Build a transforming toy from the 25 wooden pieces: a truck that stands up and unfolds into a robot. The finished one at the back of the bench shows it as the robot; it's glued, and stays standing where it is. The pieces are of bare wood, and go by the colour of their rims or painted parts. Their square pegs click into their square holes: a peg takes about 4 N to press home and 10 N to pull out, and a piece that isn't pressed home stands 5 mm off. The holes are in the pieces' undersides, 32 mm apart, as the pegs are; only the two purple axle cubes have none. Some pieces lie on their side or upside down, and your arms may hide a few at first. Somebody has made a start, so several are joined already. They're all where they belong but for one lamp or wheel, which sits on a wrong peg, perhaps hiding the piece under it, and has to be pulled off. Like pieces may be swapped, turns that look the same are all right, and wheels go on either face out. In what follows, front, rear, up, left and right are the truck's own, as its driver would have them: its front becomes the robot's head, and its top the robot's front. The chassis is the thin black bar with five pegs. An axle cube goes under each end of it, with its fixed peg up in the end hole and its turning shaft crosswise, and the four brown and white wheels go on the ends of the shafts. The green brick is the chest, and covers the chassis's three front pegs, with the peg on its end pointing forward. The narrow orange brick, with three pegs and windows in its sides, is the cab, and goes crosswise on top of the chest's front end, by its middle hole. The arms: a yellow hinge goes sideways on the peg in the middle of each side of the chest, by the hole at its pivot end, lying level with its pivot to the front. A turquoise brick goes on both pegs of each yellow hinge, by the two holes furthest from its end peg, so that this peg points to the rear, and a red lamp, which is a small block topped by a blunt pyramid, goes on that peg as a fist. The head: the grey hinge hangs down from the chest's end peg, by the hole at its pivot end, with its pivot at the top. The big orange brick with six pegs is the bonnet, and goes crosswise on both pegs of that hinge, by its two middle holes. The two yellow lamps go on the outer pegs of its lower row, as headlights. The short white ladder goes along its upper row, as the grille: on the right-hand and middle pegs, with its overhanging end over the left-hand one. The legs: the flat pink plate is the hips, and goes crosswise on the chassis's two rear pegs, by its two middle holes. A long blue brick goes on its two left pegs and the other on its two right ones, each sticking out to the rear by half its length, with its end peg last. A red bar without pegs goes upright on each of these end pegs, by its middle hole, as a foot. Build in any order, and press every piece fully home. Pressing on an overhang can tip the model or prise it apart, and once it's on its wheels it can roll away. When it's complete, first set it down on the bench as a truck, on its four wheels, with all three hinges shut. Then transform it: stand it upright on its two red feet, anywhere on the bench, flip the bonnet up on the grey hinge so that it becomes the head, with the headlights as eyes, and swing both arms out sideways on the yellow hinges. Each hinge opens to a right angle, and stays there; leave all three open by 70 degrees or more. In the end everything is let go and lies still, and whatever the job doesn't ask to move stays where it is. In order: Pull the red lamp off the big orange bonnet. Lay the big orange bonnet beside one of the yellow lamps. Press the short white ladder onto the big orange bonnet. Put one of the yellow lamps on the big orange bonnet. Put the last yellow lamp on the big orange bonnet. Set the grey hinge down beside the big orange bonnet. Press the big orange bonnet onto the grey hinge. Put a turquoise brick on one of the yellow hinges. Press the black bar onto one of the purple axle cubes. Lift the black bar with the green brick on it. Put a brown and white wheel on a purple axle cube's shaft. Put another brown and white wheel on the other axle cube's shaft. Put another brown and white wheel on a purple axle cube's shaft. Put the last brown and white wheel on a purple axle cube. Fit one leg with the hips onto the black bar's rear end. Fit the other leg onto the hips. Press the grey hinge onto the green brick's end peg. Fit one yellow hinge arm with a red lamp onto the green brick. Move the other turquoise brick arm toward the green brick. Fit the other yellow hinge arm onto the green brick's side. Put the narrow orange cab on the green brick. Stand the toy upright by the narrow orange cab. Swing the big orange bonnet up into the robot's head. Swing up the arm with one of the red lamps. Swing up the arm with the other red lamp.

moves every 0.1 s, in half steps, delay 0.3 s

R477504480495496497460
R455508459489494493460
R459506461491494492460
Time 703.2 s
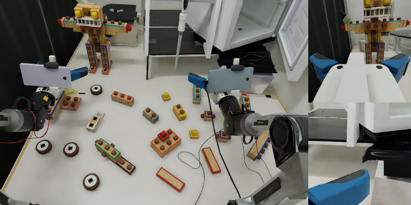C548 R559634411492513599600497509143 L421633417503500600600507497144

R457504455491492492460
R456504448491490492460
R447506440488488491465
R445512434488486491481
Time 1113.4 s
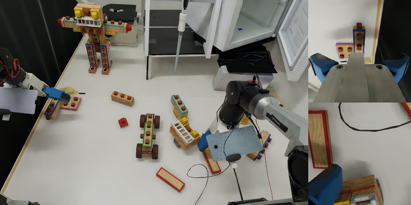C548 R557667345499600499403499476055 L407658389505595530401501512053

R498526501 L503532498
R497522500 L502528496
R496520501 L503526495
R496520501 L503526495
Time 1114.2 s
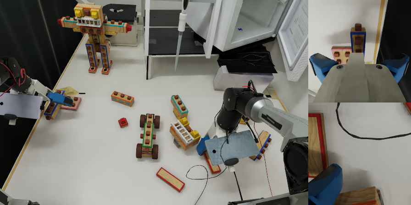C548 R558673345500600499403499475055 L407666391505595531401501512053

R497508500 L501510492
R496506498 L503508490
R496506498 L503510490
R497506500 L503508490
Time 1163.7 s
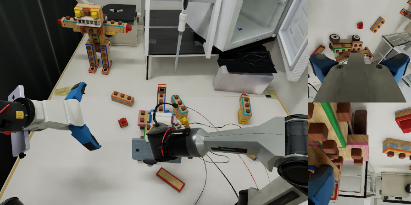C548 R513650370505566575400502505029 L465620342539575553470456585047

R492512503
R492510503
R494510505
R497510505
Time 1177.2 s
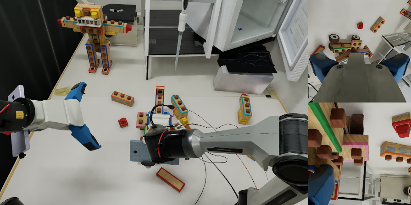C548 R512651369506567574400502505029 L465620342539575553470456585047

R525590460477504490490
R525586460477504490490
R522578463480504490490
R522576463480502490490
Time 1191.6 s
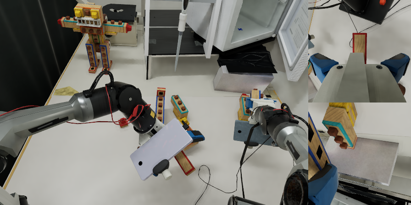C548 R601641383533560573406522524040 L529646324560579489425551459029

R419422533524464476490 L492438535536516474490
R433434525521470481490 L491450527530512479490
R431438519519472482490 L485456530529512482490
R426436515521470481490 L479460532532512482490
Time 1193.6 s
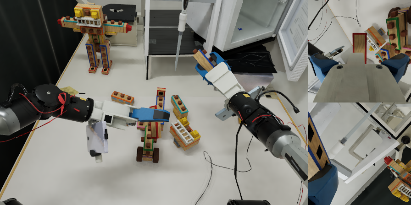C548 R546607394476516596431566472040 L507628344584552514448572545029

R423486474521460471490 L457476511550506496490
R432494472518462471490 L459476512550504496490
R438502470516462472490 L460476511550502499490
R442508465516460472490 L460476511550500499490
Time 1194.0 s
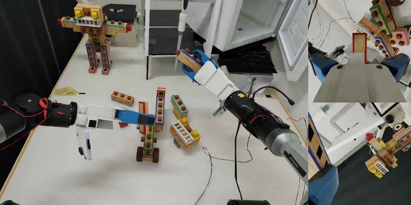C548 R534604390460511591446577467040 L500627347586546522451561563029

R444516458515458473490 L475478504534502498490
R446520454513458474490 L492480499519502498490
R450526446510456477490 L501482494508502497490
R455532439508456478490 L504484492503502495490
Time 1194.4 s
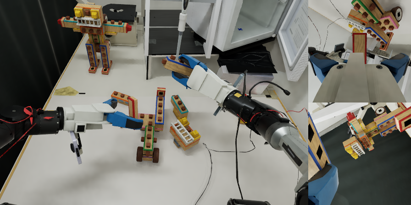C548 R522606385441513580470588463040 L491626351585539534451539578029

R462532438505460481490 L505488493
R470528442505464483490 L505488493
R477520452503472488490 L505488493
R485512468502480493490 L502492496
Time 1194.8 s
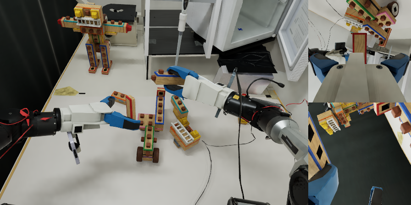C548 R515612375425519564491592462040 L490625351585537536451535580029

R486504476502486496490 L500496497
R485500481502490496490
R485498484500492497490
R485496484502494499490
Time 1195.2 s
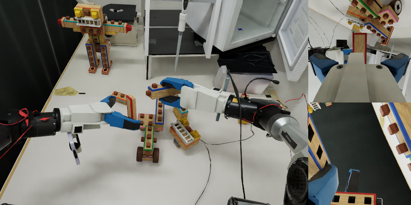C548 R511617367418524552503593463040 L491623350586536536452536580029

R483494485502494499490
R485492484
R485494484502496499490
R487494487
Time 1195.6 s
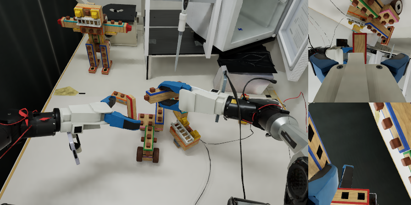C548 R509618365416525549506592462040 L491623350587535536452536580029

R493496491
R498496497
hold
hold
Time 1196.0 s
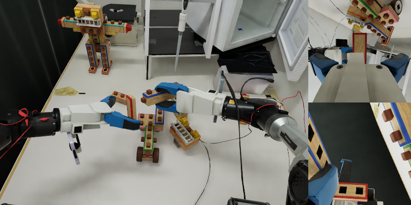C548 R507618363415526546508593464040 L491623350586535536452536580029

hold
hold
hold
hold
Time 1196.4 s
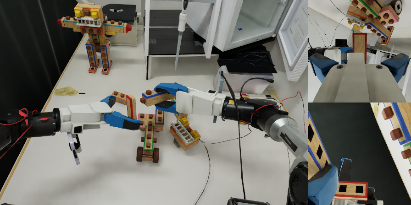C548 R507618362415526546508593463040 L491623350586535536452536580029

hold
hold
R497508492498498501490
R493516488
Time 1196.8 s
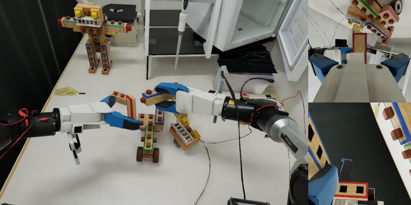C548 R507618363415526546508593463040 L491623350586535536452536580029

R490522485
R490520485
R494512492
R496508495
R495506497
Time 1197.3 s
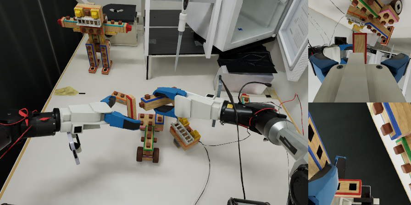C548 R506621360415527545509592462040 L491623350586535536452536580029

R493506495
R495504497
R493498495
R491494495
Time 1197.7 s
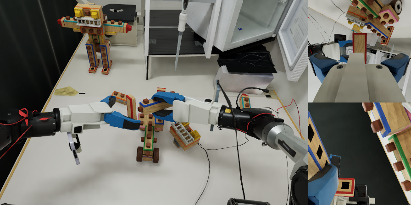C548 R505624358415527545509592462040 L491623350586535536452536580029

R492492496
R496492501
R498494504
R500494503
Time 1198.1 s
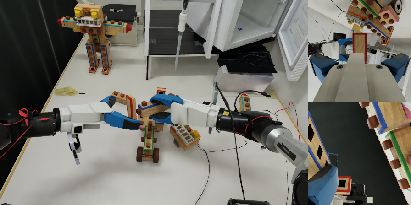C548 R503624357415527545509592462040 L491623350586535536452536580029

R500494503
R500494503
R500496503
hold
hold
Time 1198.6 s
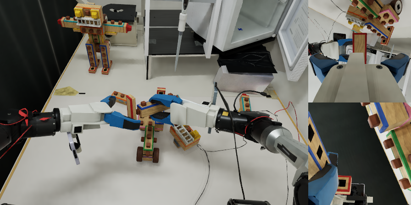C548 R503624357415527545509592463040 L491623350586535536452536580029

hold
hold
R495498497
R488496494
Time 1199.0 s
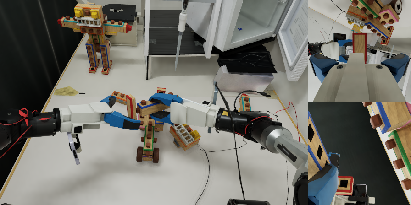C548 R503623357415526546508592463040 L491623350586535536452536580029

R487496493
R492496496
R493496495
R493498495
R495498494
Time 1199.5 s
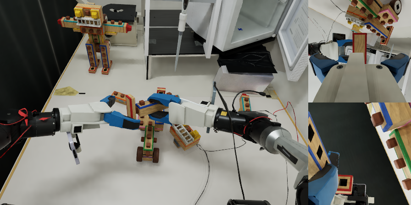C548 R502623357415526546509593463040 L490623350586535536452536580029

R495496494
R495496494
R495496494
R495498494
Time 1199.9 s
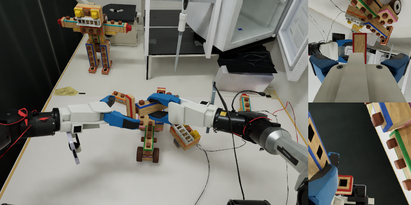C548 R502623357416526547509593463040 L490623351586535536452536580029

R495496494
R495498494
R496498495
R496498495
R496498495
R496498495
R496498495
R496498495
R496498495
R496498495
R498498497
R498498497
R498498497
R498498497
R498498497
R498498497
R498498497
R498498497
R503500500
R508500504
R512500506
R512502506
R511502507
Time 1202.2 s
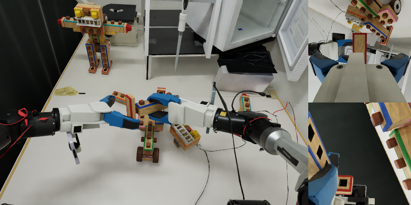C548 R502623357416526547508592463040 L490623350586535536452536580029

R510502510 L497502505
R509502511 L497502505
R509502511 L497502505
R509502511 L497502505
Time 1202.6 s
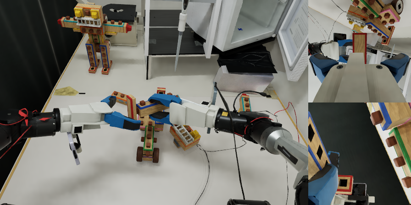C548 R502623356415526545508593463040 L491623350587535535453536581029

R509502511 L497502505
R509502511 L497502505
R507502509 L497502505
R507502509 L497502505
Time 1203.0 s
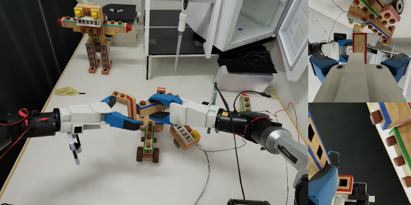C548 R502623356414525545508592463040 L491623350587535535453536581029

R507504509 L497502505
R506504508 L497502505
R503504508 L497502502
R505506506
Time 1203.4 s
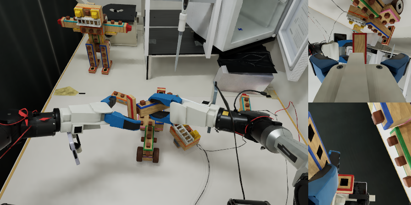C548 R502623356414525545508593463040 L491623350587535535453536581029

R504506505
R504506505
R504506505
R504506505
R504504505
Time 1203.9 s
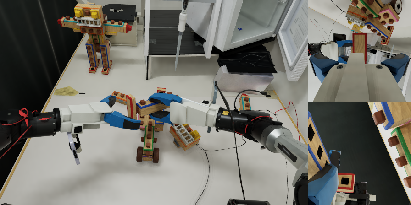C548 R502622356414525545508593463040 L491623350586535536452536580029

R504504505
R504504505
R502504503
R502502503
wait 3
R493500498498500501490
R489500496
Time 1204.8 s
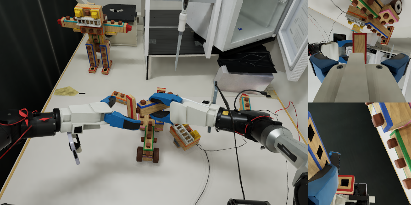C548 R503623357415526545508593463040 L491623350586535536452536580029

R486498496
R489496496
R493494498
R495494497
R496494495
R496494495
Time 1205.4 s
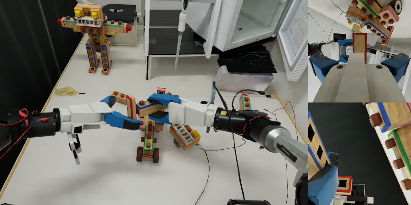C548 R502624357415527545509592463040 L491623350586535536452536580029

R496494495
R496494495
R498494497
R496494495
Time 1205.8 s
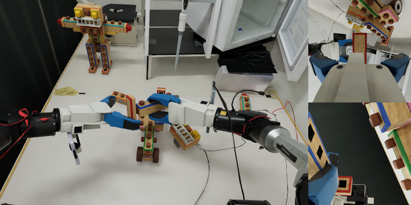C548 R502624357415527545509592462040 L491623350586535536452536580029

R496496495
R498496497
R498498497
hold
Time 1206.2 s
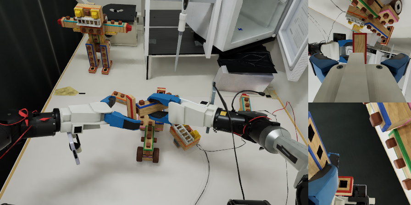C548 R502623357415526546508592462040 L491623350586535536452536580029

hold
R486494483500494503490 L503500500
R472490468501490504490 L503498500
R468488459501486504490 L502498503
R466486453499482506490 L502498503499500498490
R467486452499482506490 L502498503
